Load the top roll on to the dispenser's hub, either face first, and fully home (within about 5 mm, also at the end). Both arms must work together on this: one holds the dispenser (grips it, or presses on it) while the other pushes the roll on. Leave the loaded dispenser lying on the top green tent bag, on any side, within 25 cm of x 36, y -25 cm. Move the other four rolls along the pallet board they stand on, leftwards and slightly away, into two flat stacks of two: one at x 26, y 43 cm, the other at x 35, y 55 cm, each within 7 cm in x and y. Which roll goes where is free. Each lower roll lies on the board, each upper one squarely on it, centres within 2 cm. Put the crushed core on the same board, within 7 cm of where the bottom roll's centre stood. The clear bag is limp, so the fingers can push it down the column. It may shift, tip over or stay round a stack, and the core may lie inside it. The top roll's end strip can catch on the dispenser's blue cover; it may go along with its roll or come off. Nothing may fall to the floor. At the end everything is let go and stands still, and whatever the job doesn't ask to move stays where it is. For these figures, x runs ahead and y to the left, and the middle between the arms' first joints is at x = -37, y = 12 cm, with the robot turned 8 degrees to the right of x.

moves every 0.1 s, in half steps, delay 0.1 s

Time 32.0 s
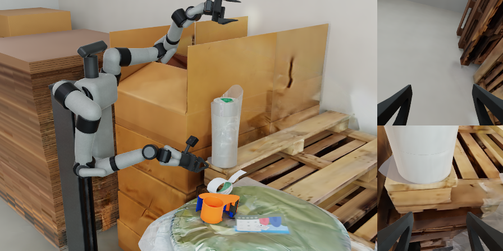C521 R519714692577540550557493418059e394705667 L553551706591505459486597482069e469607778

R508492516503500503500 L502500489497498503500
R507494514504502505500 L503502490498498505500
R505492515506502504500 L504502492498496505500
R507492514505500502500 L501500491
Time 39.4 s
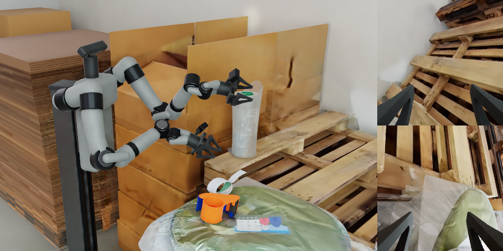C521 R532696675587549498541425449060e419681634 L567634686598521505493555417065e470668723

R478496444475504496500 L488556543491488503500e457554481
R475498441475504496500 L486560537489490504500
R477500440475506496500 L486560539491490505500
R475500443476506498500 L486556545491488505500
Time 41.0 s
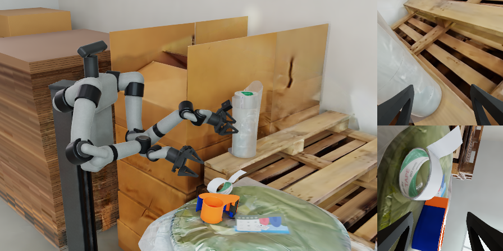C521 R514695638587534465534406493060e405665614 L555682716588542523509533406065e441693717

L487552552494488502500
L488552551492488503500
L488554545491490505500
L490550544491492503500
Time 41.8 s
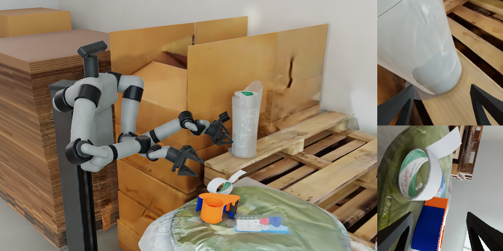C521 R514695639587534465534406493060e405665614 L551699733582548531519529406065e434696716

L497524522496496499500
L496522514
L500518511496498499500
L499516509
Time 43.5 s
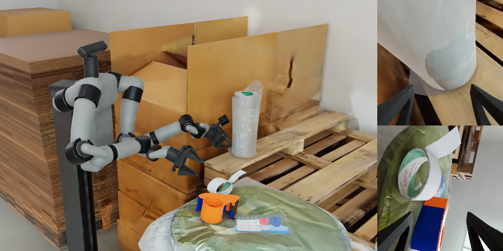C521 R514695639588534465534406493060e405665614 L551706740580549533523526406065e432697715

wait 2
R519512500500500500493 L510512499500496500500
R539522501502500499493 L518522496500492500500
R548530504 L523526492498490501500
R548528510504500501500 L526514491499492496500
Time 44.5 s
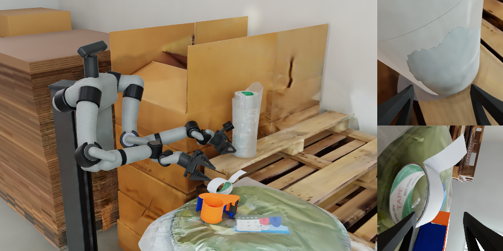C521 R527700637588534466533406493052e412670619 L555714741578551538529525407065e437693712

R530514494 L528488520501498497500
R530514494 L535488526501492497500
R520508495 L537482527501490497500
R506504500 L535480532501486497500
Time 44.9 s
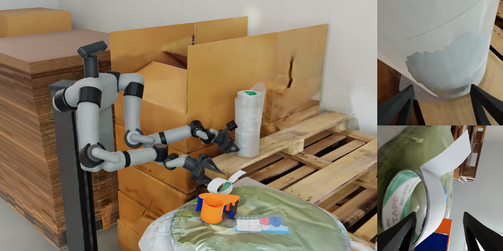C521 R532703635588534466533406493052e414672621 L560715745576551539531524408065e442691712

R503502503 L532480537503486497500
R503502503 L532480537503486497500
L531482534503486497500
L527480533505488496500
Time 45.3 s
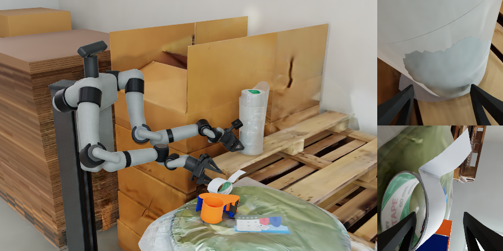C521 R532703635588534466533406492052e415672622 L566715750573552545538523411065e450686712

L522480531505490496500
L514482522503494497500e520480495
L512480521503494497500e518478491
L511484519506494498500
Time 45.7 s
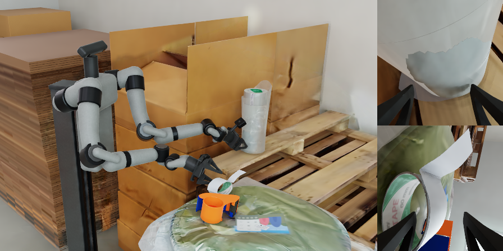C521 R533703635588534466533406492052e415672622 L569715754571552547543522412065e455682713

L512480521510494499500
L511480524511494500500
L512480528508492499500
L512480528508492497500e521476499
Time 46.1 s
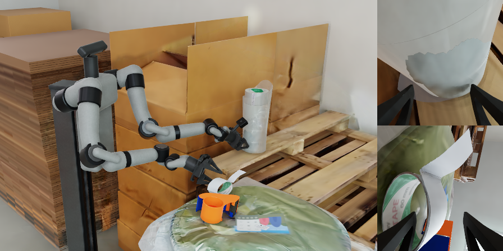C521 R533703635587534466533406492052e415672622 L571715755570552549544522413065e457680713

L505482521506494498500e513482495
L502482512506498500500
L501484510509500501500
L501482510509498501500
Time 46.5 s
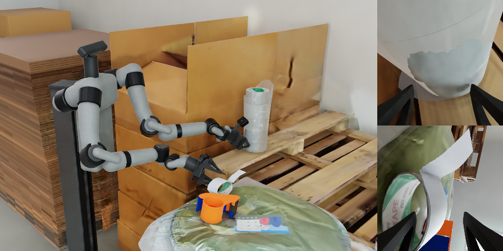C521 R533703635587534466533406492052e415672622 L572715757569552551547521414065e459677712

L501484510509498501500
L503486508506500500500
L501490508
L500492506
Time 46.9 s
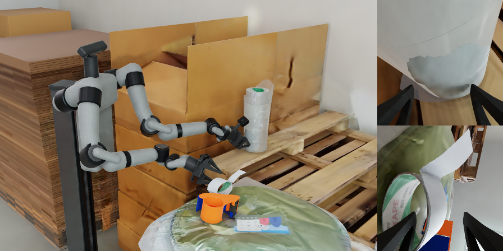C521 R533703635587534466533406492052e415672622 L572714757569551551546523415065e459677712

L500494506
L500494506
L499496504
L499498503
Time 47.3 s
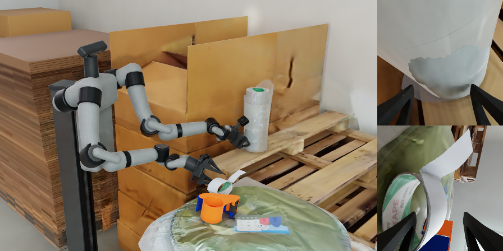C521 R533703635587534466533406492052e415672622 L572713757569550552547524415065e459677712

hold
hold
hold
hold
R500500500500500500460 L488498491
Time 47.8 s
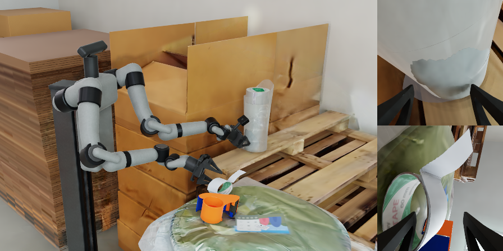C521 R533703635587534466533406492052e415672622 L572713758569550552547524415065e459677712

R498500501500500500460 L477494483
R500500500500500500463 L470488470
R500498500500500500483 L464488460
R498504501 L482470468500504506500
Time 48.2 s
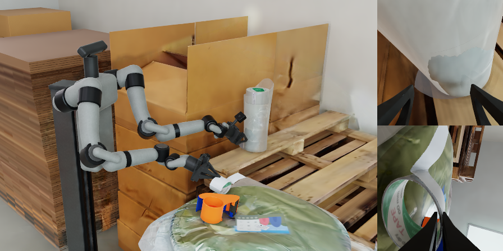C521 R533702635588533465532406493005e415672622 L568707758569547555549527417065e456678709

R497506499 L497452492508504510500
R497506499 L505444507512504511500
R498496501 L506432506513504508500
R498488501 L504432499513502508500e515500518
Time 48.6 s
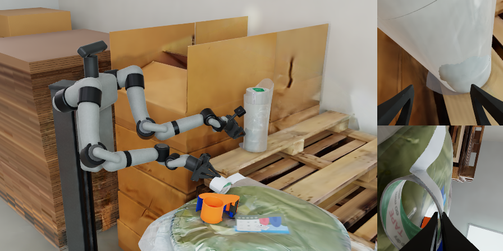C521 R533702635588533465532406492004e415672622 L566697757566547558546536419065e455678707

R498482501 L502436499513502508500e516500520
R502454525501492496497 L498424501515498507500
R507426550499484492497 L494408500518496508500
R512430564499480490497 L500406487515496505500
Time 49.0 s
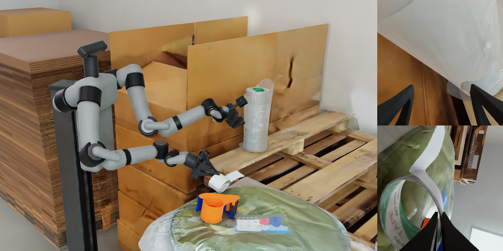C521 R533697641589535471534406492004e415670621 L565680759562543566545550426065e459676710

R511456560499480490497 L500418487511496502500
R507478557499482492497 L497436491510496503500
R506484566499482492497 L499442485508498504500
R509482573499480490497 L500440487508496504500
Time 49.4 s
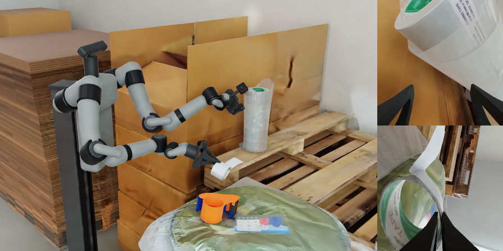C521 R534693650593532481532405495004e416668620 L563664759559537572548556432065e463672711

R511484573500480489497 L501436485508496504500
R512488568500482489497e507520519 L504436486507498502500
R511490566499482490497e507520521 L506436492507498502500
R507496568500482494497 L507438495507498502500e517456488
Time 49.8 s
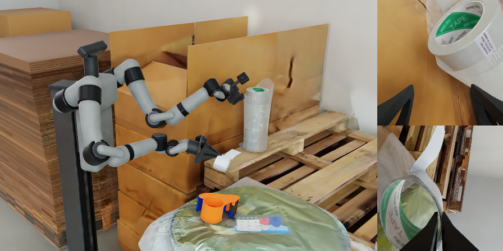C521 R536691665596528494528404498004e418670623 L562650759555532577551561439065e467667712

R508494565499482492497 L511436500506498500500e518450485
R508490571501480491497 L514438504503498501500
R510490569501482491497 L520442501503500501500
R508490569501482491497 L517440513
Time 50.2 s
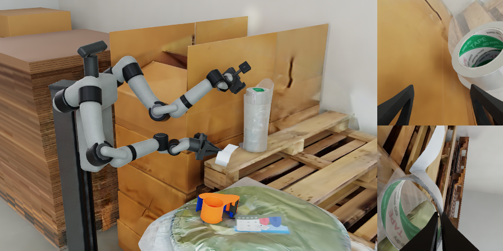C521 R537692678597525507525403501004e420673627 L564636761552527581553564444065e471658712

R508492571499482490497 L516444522e519442500
R508490569500482489497 L516444522499500503500e515436495
R508490571501480491497 L522440515494504502500
R508490571501480491497 L530438506488510502500
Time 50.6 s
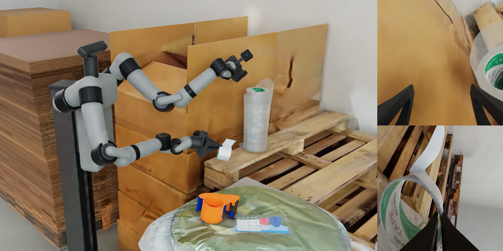C521 R539692691596522519522402503004e424674631 L565624767550528582554565446065e475647714

R508490569501482491497e515514531 L522440520486506503500
R508498569500484489497e513518536 L516460515479508505500e506414504
R508512569501484491497 L520480495471516508500e497414497
R506516553500486494497 L518482485477516506500
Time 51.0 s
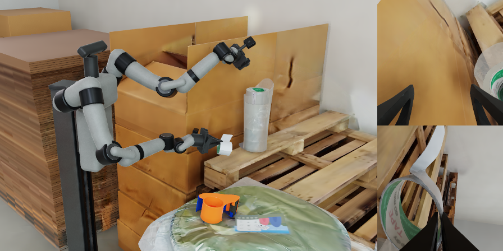C521 R540693706593518531517402505004e427677637 L568614773551538577550559437065e478632717

R505520551502488493497 L517488471480516503500
R507530557502490493497 L514510474475516507500
R504536554501490496497 L510522480476514509500e490456495
R501530534501494496497 L511524471473516508500e486456490
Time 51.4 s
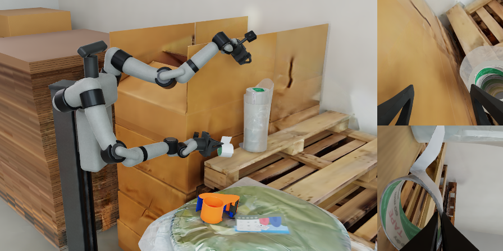C521 R541700715591517538515401506004e430679644 L571612771557550565543550425065e477622717

R500528513500498494497 L516520456470522504500
R501532502 L523528441469528503500
R500528500e492518518 L524542449469526503500
R501508504e492516513 L531556449468528501500
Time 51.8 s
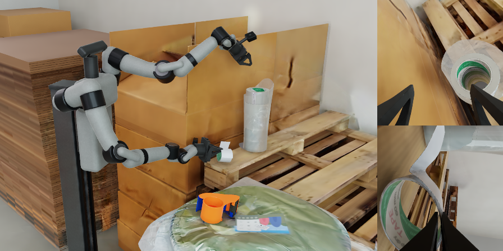C521 R541708718590516540514401507004e430681649 L573618766563564544530532410065e476616717

L536556451470530498500e494496494
L535554456473528497500e495502493
R501496497 L532550459478524497500
R501498497 L529540458481522494500
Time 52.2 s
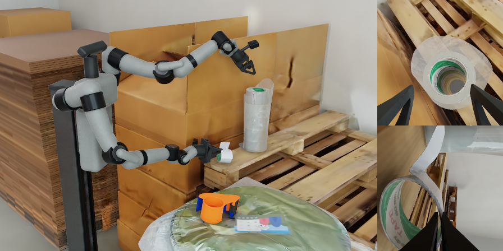C521 R541708719590515540514401506004e429683650 L578626763568568525518518403065e475616717

R503498497 L521530465484516497500
R503498497 L521534463484516497500
L524530460483518495500
L521532465483516495500
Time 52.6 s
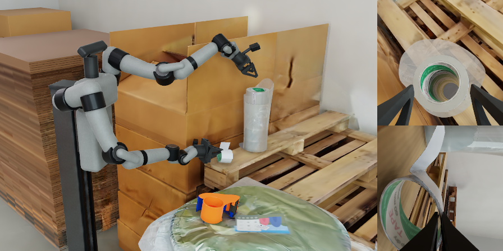C521 R541708719590515540513401506004e429683650 L581630762572568517511512401065e476618717

L520532465486514496500
L518526466485514495500
Re492508503 L518522466485514495500
Re493510505 L517524464486514496500
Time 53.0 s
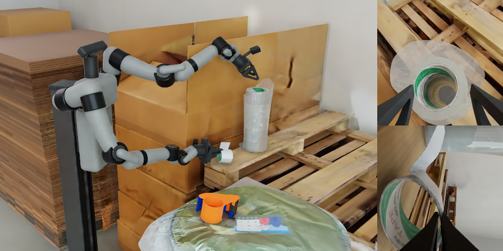C521 R541708718591514540512401507004e429683650 L583634762574567510507507400065e476621717

R497500503 L519524464488514496500
R496498508 L516518467488512496500
L512514468490508497500
L509508467491508499500
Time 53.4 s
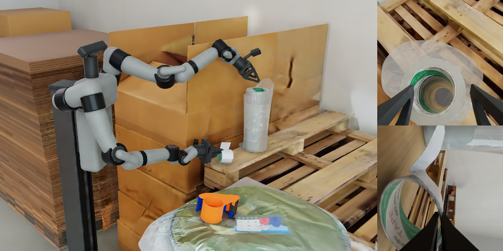C521 R541708718591514540513401506004e429684650 L584636761575566506503505400065e476622717

L510506469493508498500
L510506469493508498500
L509508467493508498500
L506504476493506498500
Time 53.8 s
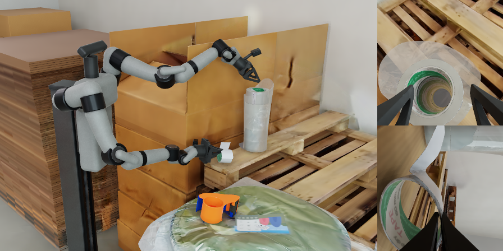C521 R541708718590514540513401506004e429684651 L584636760575566504503504400065e476622717

L504504482
L503504490
L502504493
L501504496
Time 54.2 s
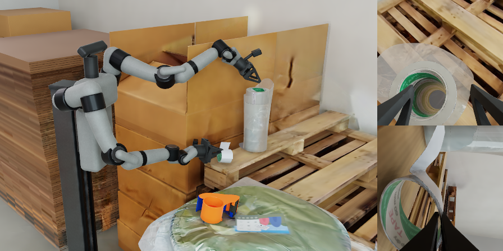C521 R541708718590514540513401506004e429684651 L585636758576565501501501400065e476622717

hold
hold
hold
hold
R500504500500500500540 L512522498500500500482
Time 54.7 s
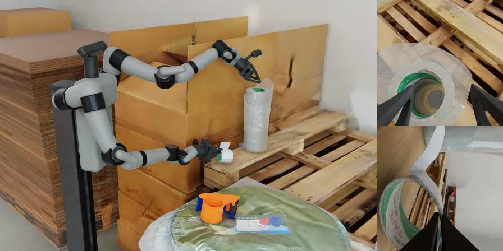C521 R541708718590514540513401506004e429684651 L585636757576565501500501400065e476622717

R500510500500500500540 L523546494500500500482
R499514498500500500539 L528564494503500503491
R501516496500500500519 L528562501
R502514493500502500506 L517552507
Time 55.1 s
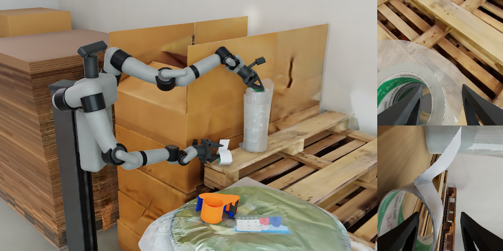C521 R541710719590514541513401506051e429684651 L590648753575566498498499400045e477625718

R502510495 L503550509
R502506495 L497536510
R502504493 L498518505
R504504492 L498506505
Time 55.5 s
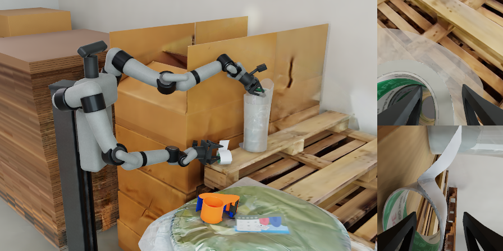C521 R541711719590514541513401506052e428684651 L591653754576565499498501400045e478629719

R489504487 L498506505
R474504482 L498506505
R478504485e473514484 L498504505
R477512489e475516490 L498504505
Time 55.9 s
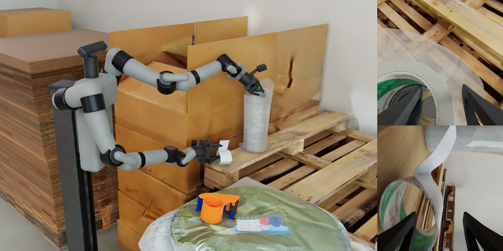C521 R539709717591513540512401506052e427685650 L591653754576565499498501400045e478629719

R478510491 L499504503
R481504488 L499504503
R482506492 L499504503
R482506492
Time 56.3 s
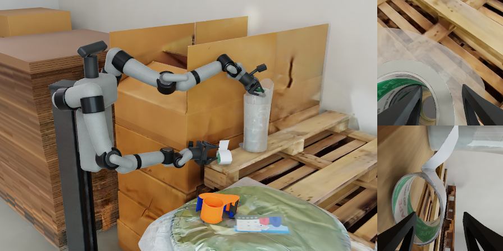C521 R536710716591513540512401505052e423687648 L591653755576565500499501400045e478629719

R482506496
R483506493
R483506495
R489508498
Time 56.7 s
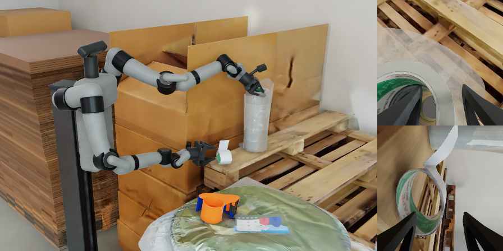C521 R533710714591513540512401506052e421687646 L591653755576565500499501400045e478629719

R494508500
R496506499
R496504501
R496504501
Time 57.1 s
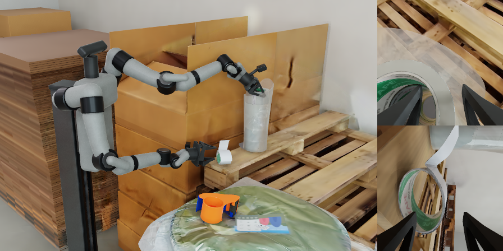C521 R532710714591513540512401506052e420687645 L591653755576565500499501400045e478629719

R496504501
hold
hold
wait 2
R482484492500500500517 L498502501500500500460
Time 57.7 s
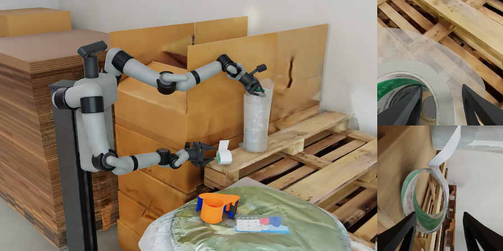C521 R532711714591514540512401506052e419687644 L591653755576565500499501400045e478629719

R464470483500500500517 L498502501500500500460
R483474457504502505509 L501502496498500501468
R508488433508504512500 L501502496498500501469
R524486425508506510500 L500502494499500503469
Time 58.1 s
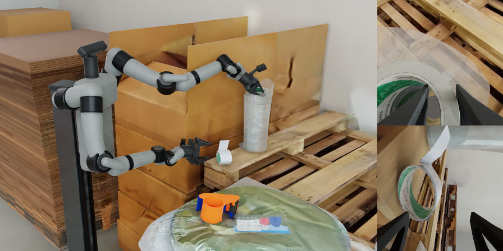C521 R527707710590515540516401503068e416686639 L591653756576565501500502400031e478629719

R526476429507504508500 L501502496498500501469
R521476435510504509500 L499502496
R520476431510506509500e488492477 L499502496
R518476432508506510500e486494478 L499492498
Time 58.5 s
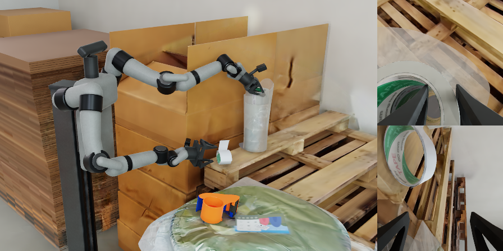C521 R532703696591520537523403496068e414684633 L591653755576565501500502400031e478629719

R516476433510504509500 L499484498
R513480436510504509500 L501478497
R516478433510506511500 L501458497
R516472433510508511500 L504436499
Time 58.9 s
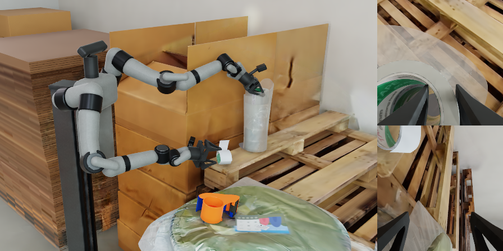C521 R535700682590525535531406487068e412682628 L591653755574567501500501400030e478628720

R518468432509508507500 L504426501
R516472433510508509500 L505412496502502493473
R518476430513510512500 L504406499502500493476
R516472433512510511500e497498492 L505402496503502490476
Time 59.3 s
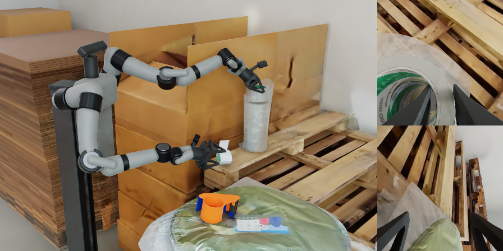C521 R538696669590530532538410477068e411679625 L590648753572569500500500400025e478623721

R518474430511512513500e498500494 L501412478502502489476
R515480429514514516500 L492428467503500490490
R512488438514514514500 L490438465504500492490
R513484434514516514500 L511444458505508483490
